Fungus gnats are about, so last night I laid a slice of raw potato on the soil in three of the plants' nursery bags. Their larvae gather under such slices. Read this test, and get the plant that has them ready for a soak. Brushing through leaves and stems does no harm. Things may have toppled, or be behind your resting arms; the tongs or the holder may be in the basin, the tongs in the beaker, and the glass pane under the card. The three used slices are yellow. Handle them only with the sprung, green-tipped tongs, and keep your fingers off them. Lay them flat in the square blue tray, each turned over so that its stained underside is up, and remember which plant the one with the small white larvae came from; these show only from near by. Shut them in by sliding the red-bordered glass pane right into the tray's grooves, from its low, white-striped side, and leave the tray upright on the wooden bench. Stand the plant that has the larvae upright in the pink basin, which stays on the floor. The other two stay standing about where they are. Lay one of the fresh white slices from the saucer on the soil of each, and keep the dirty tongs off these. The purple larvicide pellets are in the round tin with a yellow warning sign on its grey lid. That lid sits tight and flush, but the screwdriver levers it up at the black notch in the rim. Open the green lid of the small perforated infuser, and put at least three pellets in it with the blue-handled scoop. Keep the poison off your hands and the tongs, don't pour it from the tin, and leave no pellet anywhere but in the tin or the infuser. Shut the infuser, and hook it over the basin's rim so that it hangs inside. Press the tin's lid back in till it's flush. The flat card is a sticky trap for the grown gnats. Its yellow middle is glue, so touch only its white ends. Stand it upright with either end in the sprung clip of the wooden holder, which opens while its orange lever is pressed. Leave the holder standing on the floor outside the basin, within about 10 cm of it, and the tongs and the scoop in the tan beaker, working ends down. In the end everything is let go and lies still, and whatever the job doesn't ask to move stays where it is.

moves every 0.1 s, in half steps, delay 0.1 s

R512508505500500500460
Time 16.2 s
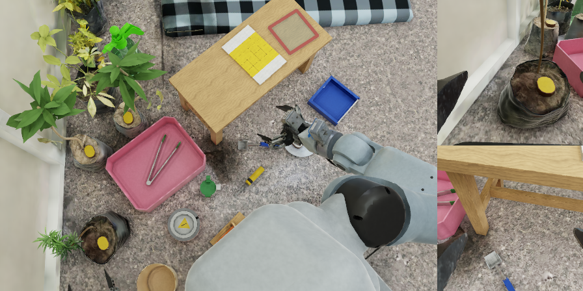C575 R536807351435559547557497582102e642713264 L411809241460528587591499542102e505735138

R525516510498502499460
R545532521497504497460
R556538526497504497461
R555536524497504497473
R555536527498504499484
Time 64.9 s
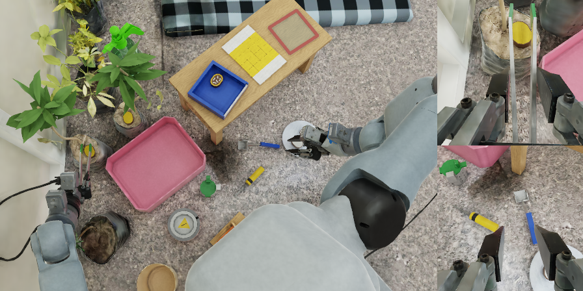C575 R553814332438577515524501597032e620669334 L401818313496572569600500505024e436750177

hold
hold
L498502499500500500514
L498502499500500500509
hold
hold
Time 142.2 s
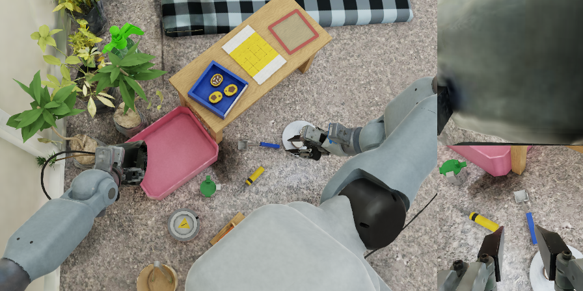C575 R553814332438577515524501597032e620669334 L433815316501593538599504487099e397689225

L524474537515530507490
L522474536515528507490e505470525
L513476531512516505490e503472521
L510478529511516506490
L509478530512518507490
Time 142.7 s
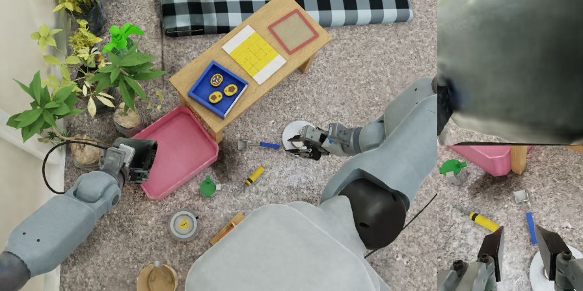C575 R553814332438577515524501597032e620669334 L437814319505590543594511467099e398686229

L513478531513518506490
L515476533515518504490
L513478531512518505490
L513478531512518505490
L509478530512512505490
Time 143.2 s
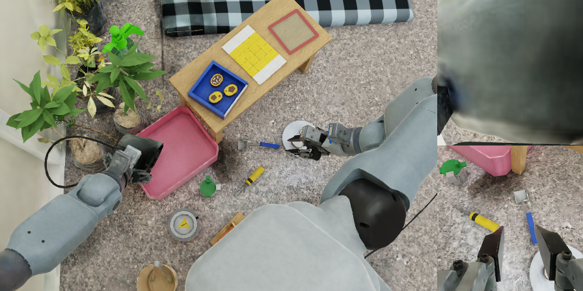C575 R553814332438577515524501597032e620669334 L440814321508588547587516454099e399685230

L498478527509504502490
L495478525507500501490
L500478526507500501490
L498476527507500501490
L498476527507500501490
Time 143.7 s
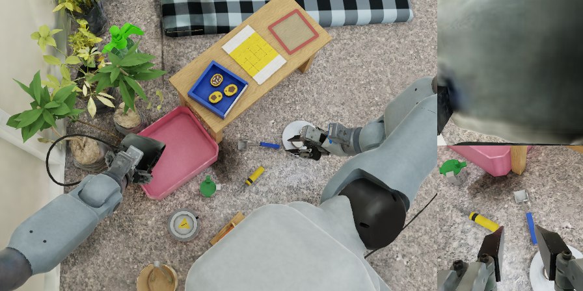C575 R553814332438577515524501597032e620669334 L441814322509587548586518452099e399684231

L501480521506500499490
L501488514
L501496506
hold
L508498509506512505490
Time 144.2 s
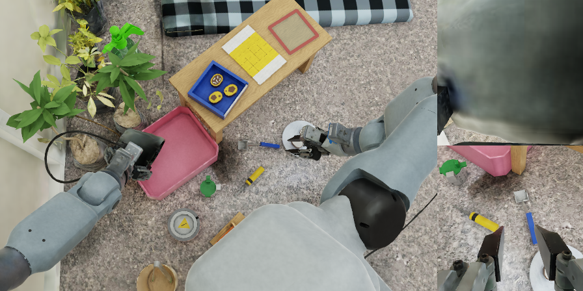C575 R553814332438577515524501597032e620669334 L441811324509586550586519452099e399683232

L515498513511524509490
L520502511510528510490
L515508504510526510490
L511508506511526512490
L512506507513526513490
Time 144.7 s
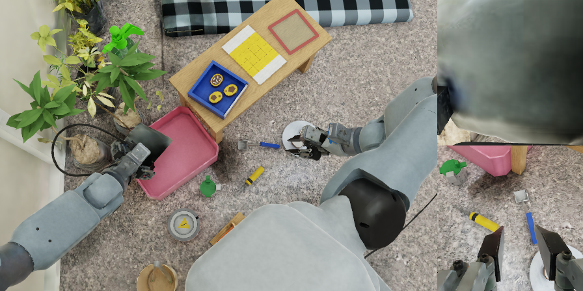C575 R553814332438577515524501597032e620669334 L445811328514582556572531438098e400683234

L512508507511524515490
L511508509513524513490e504510508
L510506510513524513490e503512505
L508508509513522513490
L509510508514524514490
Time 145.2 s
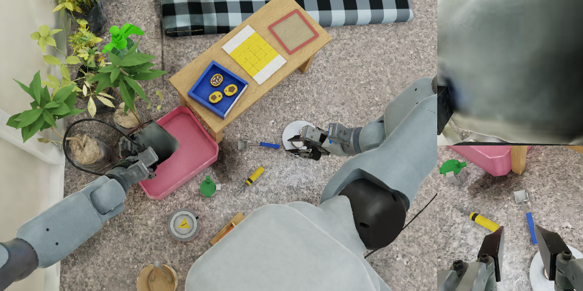C575 R553814332438577515524501597032e620669334 L449811331518576562551546428098e401684237

L512510507514524514490
L509512508513522516490
L508512509514522517490
L508510509517522517490
L508510509517522517490
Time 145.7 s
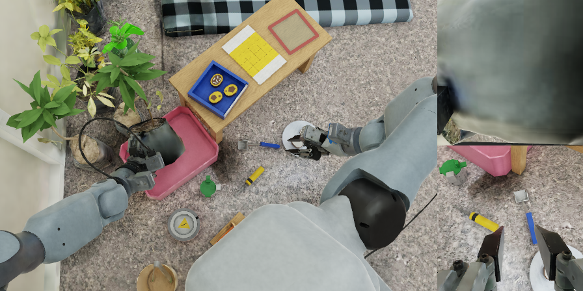C575 R553814332438577515524501597032e620669334 L454812334523571567527561426098e404685242

L506512508516522516490
L507512511517520517490e506520508
L505510512519520518490e506522508
L505510512517518517490
L507508514519518518490
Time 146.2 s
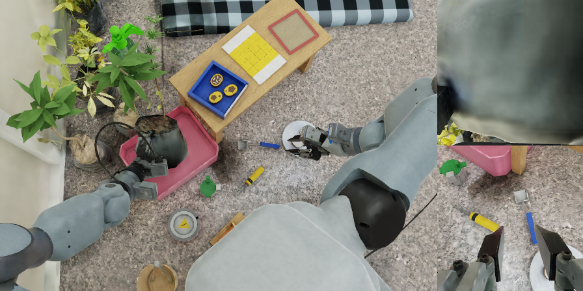C575 R553814332438577515524501597032e620669334 L458814337529563572500575434098e406689246

L504510514520518519490
L502518510517516517490
L501524508516514516490e507536501
L496532507513510513490e505544494
L495536509509504508490
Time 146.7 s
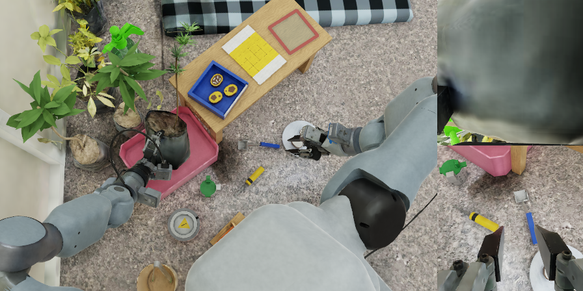C575 R553814332438577515524501597032e620669334 L461818338532558575481581445098e409694249

L492542509507500504490
L495544509
L495532503e503540487
L493526505e501536483
L492522509
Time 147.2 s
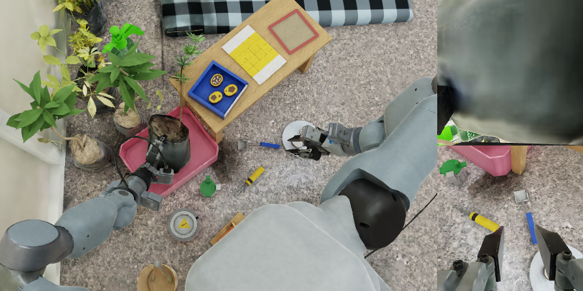C575 R553814332438577515524501597032e620669334 L461828339533557575479582447098e412705248

L491526508
L496518505
L499512507
L499508507e500522484
L496510507e500524482
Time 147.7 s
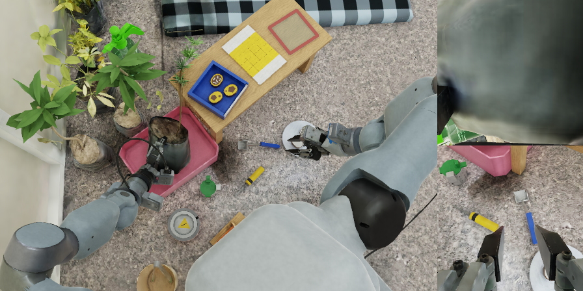C575 R553814332438577515524501597032e620669334 L461834339533557575478582447098e413710247

L495512506
L492510504
L495508503
L498506506
L501502506
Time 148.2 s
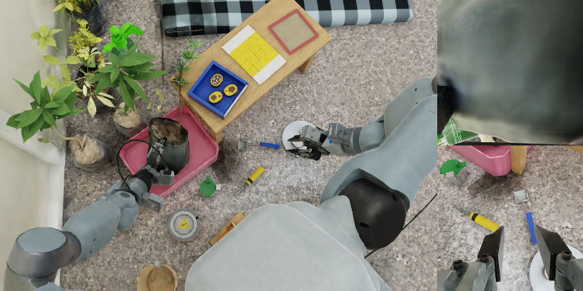C575 R553814332438577515524501597032e620669334 L460837339532557575479582447098e413714245

L499498507e498510490
L499496507e498508490
L496496505
L493498502
L495498503
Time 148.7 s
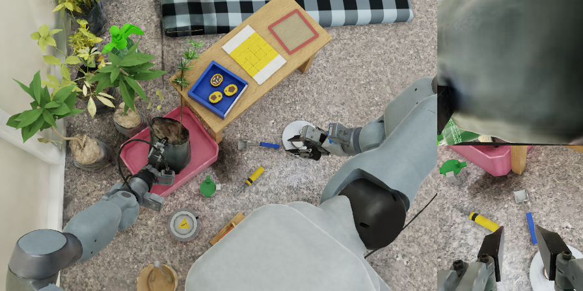C575 R553814332438577515524501597032e620669334 L461837339532557576479582447098e413715244

L497498503
hold
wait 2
L499502502
L500506500
L500508500
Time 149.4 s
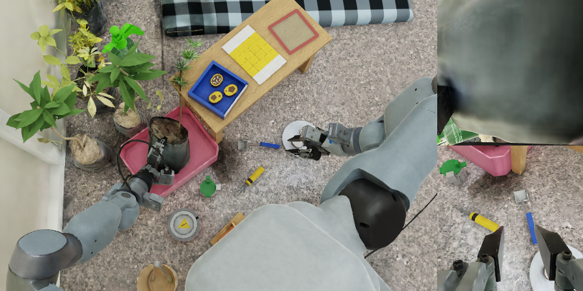C575 R553814332438577515524501597032e620669334 L460837340531556576479583448098e414715244

L503508500
L504508501
L503510500
L503510500e500516487
L501514498e500518484
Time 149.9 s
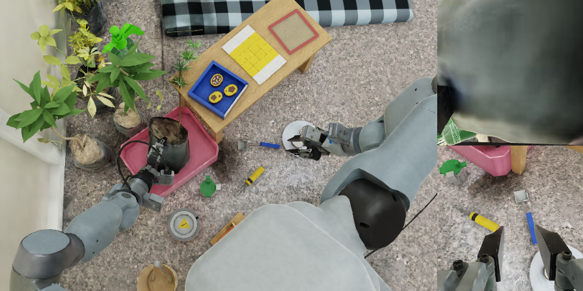C575 R553814332438577515524501597032e620669334 L460838340532555577479583449098e415717244

L501516496
L499520492
L500524490
L499526489
L500528484495502503490
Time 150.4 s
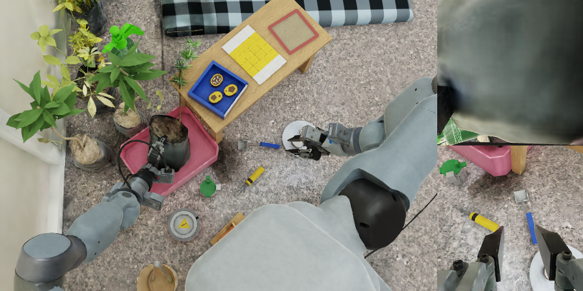C575 R553814332438577515524501597032e620669334 L460839342532553578480585451098e415720242

L500532482493502502490
L500534482493500502490e504520485
L500500500500500500490
L500500500
L500504497
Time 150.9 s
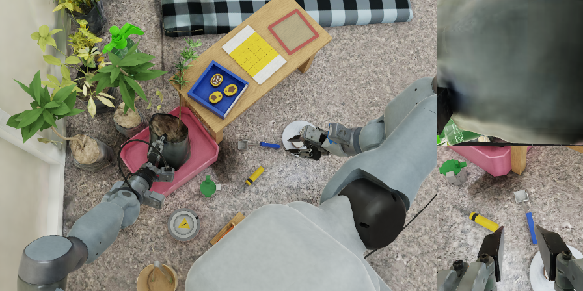C575 R553814332438577515524501597032e620669334 L460839343532552579480585452098e416722241

L501504498
L501504498
L501504498
L501504498499500502514
L501504498
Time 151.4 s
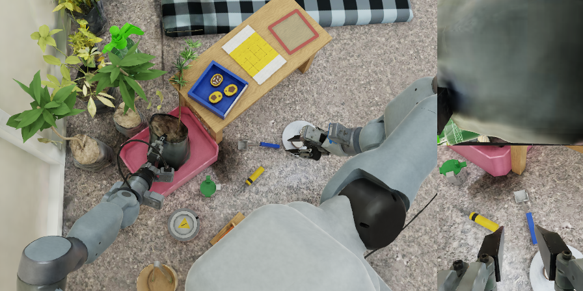C575 R553814332438577515524501597032e620669334 L460839343532552579480585451098e415722241

L501504498
L501506493
L501508493
L502508494
L502506494
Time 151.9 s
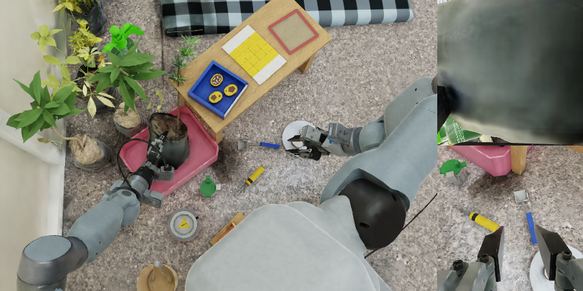C575 R553814332438577515524501597032e620669334 L460838344532552579480585452102e415722241

L502506494
L501504493
L499502492
L497500487501502498500
L494498485
L490496484503500500500
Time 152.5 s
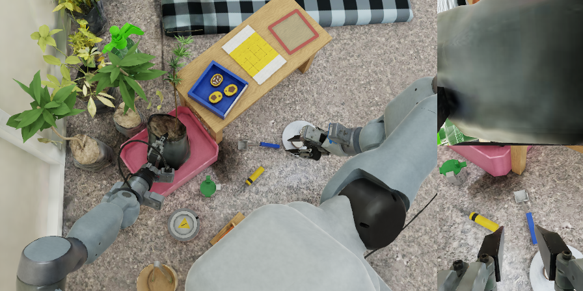C575 R553814332438577515524501597032e620669334 L460839342533552579480585452102e415721241

L490494484
L491494485
L492494488503498500500e491504480
L492492491e492506478
L491492492503498497500
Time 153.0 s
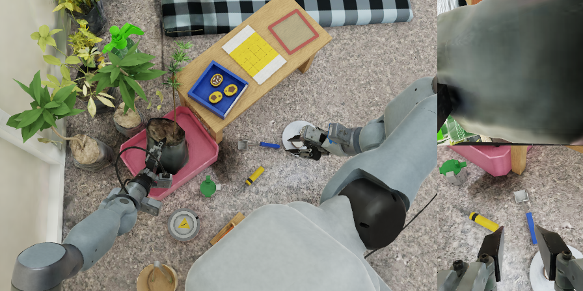C575 R553814332438577515524501597032e620669334 L459838338533551580480586453102e413721237

L492492494
L494490492
L494490492504500498500
L495488493
L494488495
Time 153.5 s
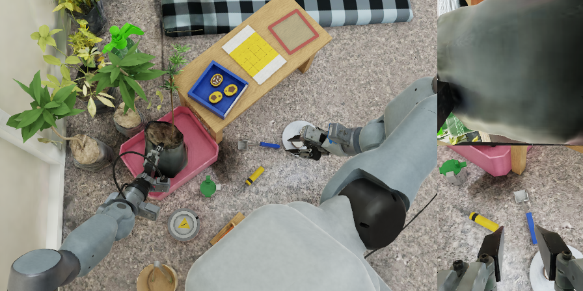C575 R553814332438577515524501597032e620669334 L457838335533551580481586453102e412721234

L495488496
L496488499
L494488501
L494486501
L493486499
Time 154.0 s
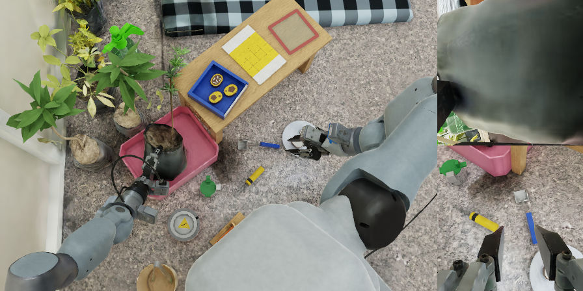C575 R553814332438577515524501597032e620669334 L457838333533551580481586453102e410721233

L494486501
L493484502
L494484501
L494482501
L493480502
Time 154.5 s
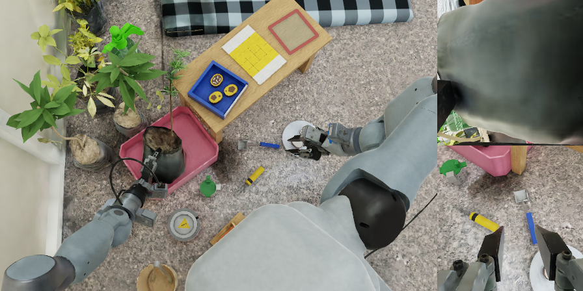C575 R553814332438577515524501597032e620669334 L456837330533551579481586453102e409720231

L495480503
L493474499502498501500
L491466495500500503500
L489458491499500502500
L489454491499500502500
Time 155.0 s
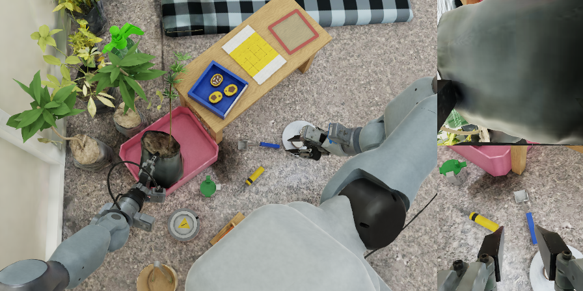C575 R553814332438577515524501597032e620669334 L454836326532554578479584450102e407716229

L494456495
L497462500500500500500
L501472506
L500478513
L500480516507498498500
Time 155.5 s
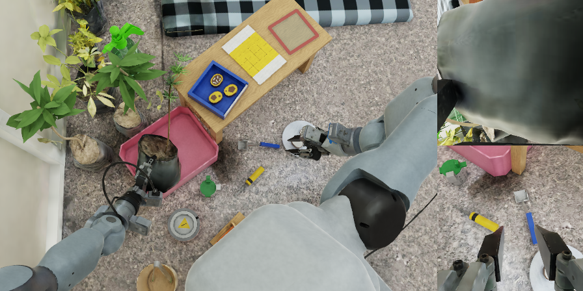C575 R553814332438577515524501597032e620669334 L453831322532557576478582447102e403710227

L499482514
L499482514
L500482516
L499484514
L498488512
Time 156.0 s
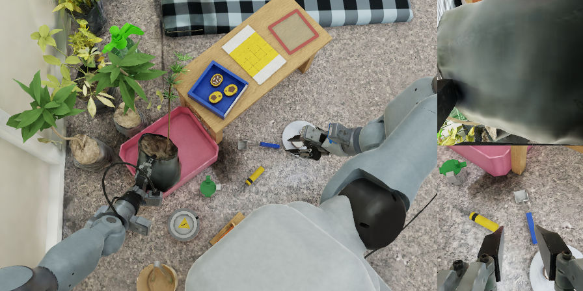C575 R553814332438577515524501597032e620669334 L453830323531556577479583449102e403710227

L499492507
L500496503
hold
hold
L502498501500500500460
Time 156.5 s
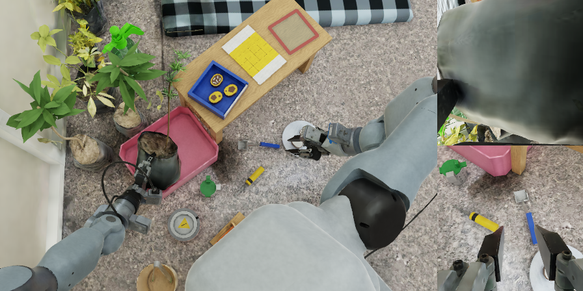C575 R553814332438577515524501597032e620669334 L453829324531555577479584449102e403710227

L500500500500500500460
L500500500500500500460
L500500500499500502460
L500500500499500502460
hold
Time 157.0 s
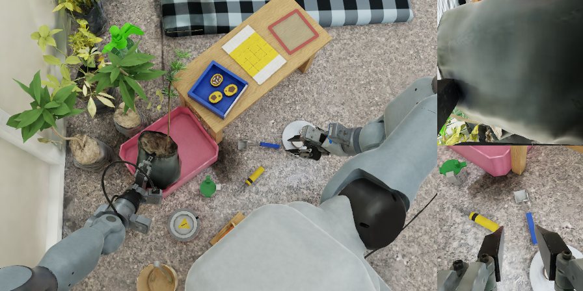C575 R553814332438577515524501597032e620669334 L453829324531555578479584449101e403710227

L500504497
L502504501
L503504505
L507506516497502500490
L508508525
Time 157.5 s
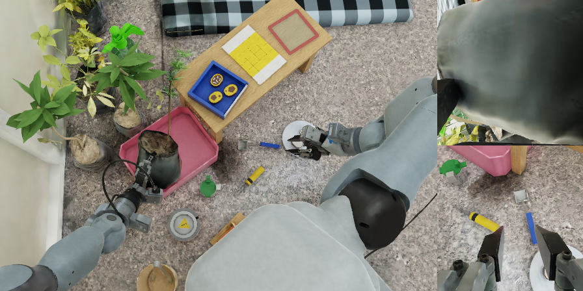C575 R553814332438577515524501597032e620669334 L453829325531556577478583448101e404710228

L510508535497500500490
L511508540496500502490
L515510538
L515508538497500503490
L511508537
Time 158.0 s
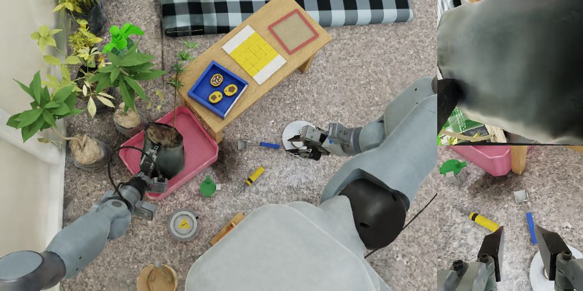C575 R553814332438577515524501597032e620669334 L457831333532558575478581446100e406711234

L509508533496500502490
L507508524
L505508519e509512508
L502508517
L503510515499500502490
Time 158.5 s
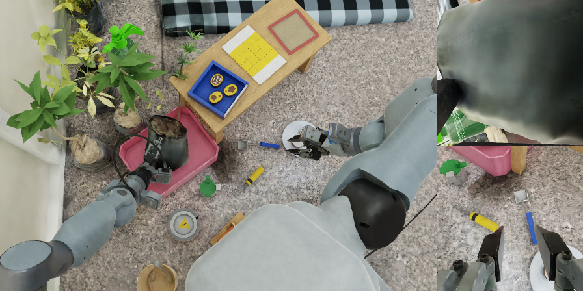C575 R553814332438577515524501597032e620669334 L459833339531560574477580445100e409713238

L502508510
L502510507
L499514507
L499512504
L500506503
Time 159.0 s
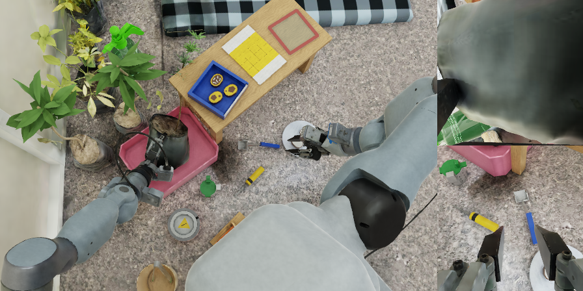C575 R553814332438577515524501597032e620669334 L459836341531561573476579444100e411716240

L499504504
L501502506
hold
hold
hold
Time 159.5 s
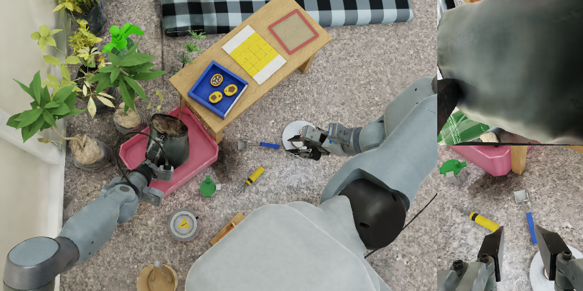C575 R553814332438577515524501597032e620669334 L459836342531561573476580444100e412716240

L500504500
L500506500
L500510497
L500512497
L500500500
L500500500500500500490
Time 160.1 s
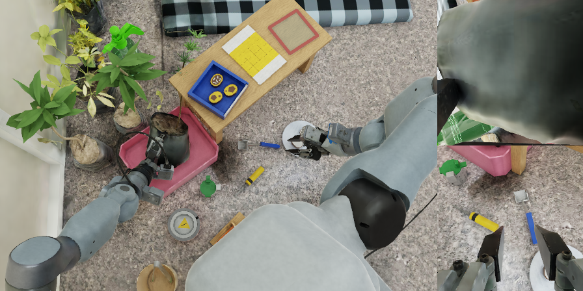C575 R553814332438577515524501597032e620669334 L460836343531559574477580445100e412717240

hold
hold
hold
hold
L498502499500500500514
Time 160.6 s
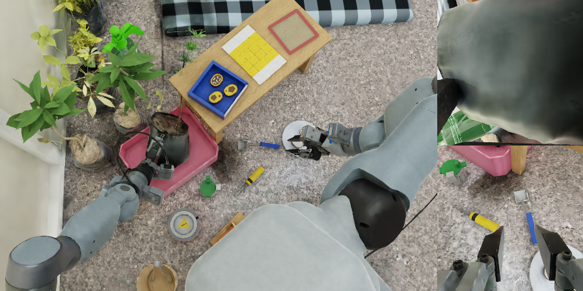C575 R553814332438577515524501597032e620669334 L460836343531560574477580445100e412717240

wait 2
L500502497
L500502497
L500502497
L499506494
L499508494
L498510493
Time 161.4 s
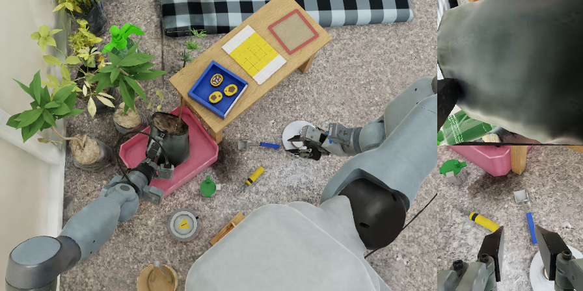C575 R553814332438577515524501597032e620669334 L460836343531559575477581446102e412717240

L498514490
L497518487
L497520485
L497522485
L498524483
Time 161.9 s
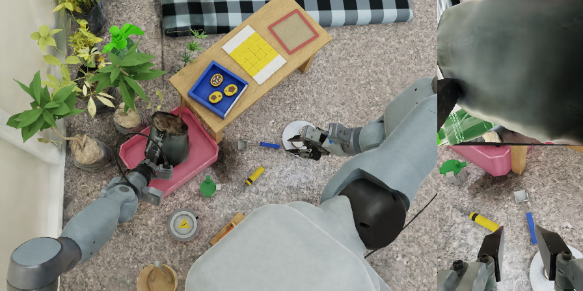C575 R553814332438577515524501597032e620669334 L459836343531557576478582447102e412718240

L500524482493500502500
L502522481493500502500
L502522481493500502500e501510493
L502522481494500501500e502510491
L504522480494500501500
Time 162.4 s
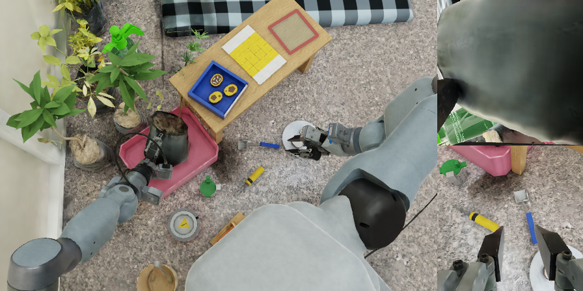C575 R553814332438577515524501597032e620669334 L458836344530557576478582447102e413719239

L502522481494502501500
L502522481494502501500
L504520480494502501500
L505520481493500502500
L505520481493500502500
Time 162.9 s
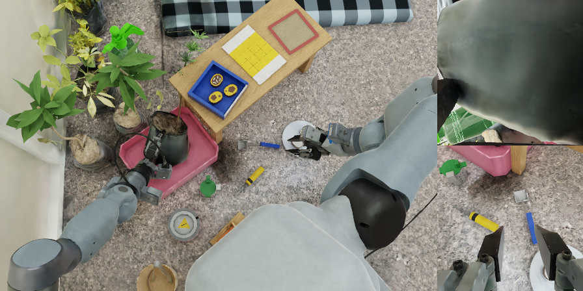C575 R553814332438577515524501597032e620669334 L458836344531557576478582447102e413719239

L505520481494502501500
L505520481494502501500
L505520481494502501500
L505520481
L505520481
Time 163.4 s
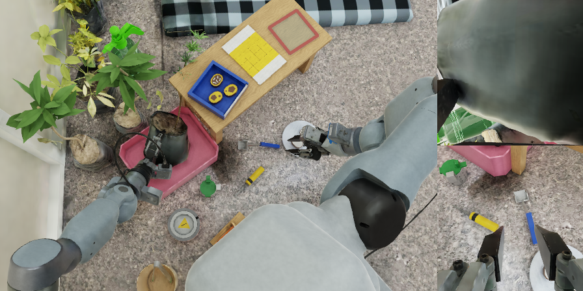C575 R553814332438577515524501597032e620669334 L458836344531557576478582447102e412719239

L504518480
L503516477
L503514474497502500500
L503510474
L500508474
L499506476500500500500
L497504479
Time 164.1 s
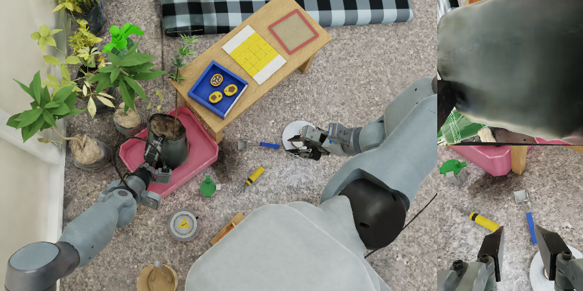C575 R553814332438577515524501597032e620669334 L458837340531557576478582447102e411719237

L494506479
L494506479500500500500
L494504479
L494504479
L492504481500500500500
